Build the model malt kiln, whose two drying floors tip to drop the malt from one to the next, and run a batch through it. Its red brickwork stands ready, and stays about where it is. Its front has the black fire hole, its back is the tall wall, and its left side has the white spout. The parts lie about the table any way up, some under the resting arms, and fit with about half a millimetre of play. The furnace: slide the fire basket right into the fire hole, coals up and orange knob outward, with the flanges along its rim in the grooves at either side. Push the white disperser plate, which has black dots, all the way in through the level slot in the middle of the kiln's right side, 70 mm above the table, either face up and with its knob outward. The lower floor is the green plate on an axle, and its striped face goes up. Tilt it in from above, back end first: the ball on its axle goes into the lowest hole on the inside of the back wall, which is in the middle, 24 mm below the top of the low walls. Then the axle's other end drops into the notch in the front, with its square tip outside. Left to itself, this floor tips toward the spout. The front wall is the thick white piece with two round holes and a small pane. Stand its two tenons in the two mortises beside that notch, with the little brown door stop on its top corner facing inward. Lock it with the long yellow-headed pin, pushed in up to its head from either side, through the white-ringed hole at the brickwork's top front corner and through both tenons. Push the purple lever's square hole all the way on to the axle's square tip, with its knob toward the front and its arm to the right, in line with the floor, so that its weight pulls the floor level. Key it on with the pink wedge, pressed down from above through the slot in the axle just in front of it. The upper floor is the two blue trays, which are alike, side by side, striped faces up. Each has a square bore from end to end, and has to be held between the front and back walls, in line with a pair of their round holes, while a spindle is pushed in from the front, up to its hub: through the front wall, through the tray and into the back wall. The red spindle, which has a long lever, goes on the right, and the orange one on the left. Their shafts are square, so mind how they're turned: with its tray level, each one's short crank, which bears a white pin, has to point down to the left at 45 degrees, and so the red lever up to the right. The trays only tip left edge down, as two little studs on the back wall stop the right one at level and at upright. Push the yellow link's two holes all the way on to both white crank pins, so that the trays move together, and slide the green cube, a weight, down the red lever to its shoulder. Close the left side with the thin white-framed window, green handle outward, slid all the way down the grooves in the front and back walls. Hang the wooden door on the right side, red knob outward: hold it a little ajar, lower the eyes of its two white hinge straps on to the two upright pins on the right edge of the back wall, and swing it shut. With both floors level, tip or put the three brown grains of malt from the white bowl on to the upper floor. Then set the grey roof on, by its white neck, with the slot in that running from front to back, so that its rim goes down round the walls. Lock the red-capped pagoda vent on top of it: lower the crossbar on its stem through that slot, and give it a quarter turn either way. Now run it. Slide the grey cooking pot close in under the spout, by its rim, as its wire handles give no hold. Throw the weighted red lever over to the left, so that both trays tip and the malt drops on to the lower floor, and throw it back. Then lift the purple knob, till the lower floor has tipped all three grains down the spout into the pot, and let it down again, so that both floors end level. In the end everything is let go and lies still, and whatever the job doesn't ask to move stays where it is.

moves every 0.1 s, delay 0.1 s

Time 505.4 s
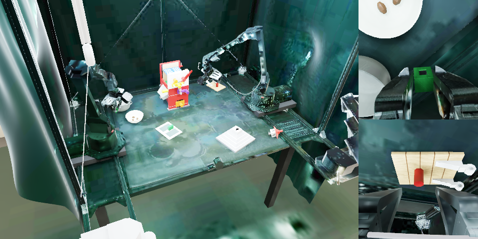C538 R564722631538587532563501422044 L414713546500600505460505408022

L525435512510493495490
L526435512511493495490
L526434512511492495490
L527433512512492495490
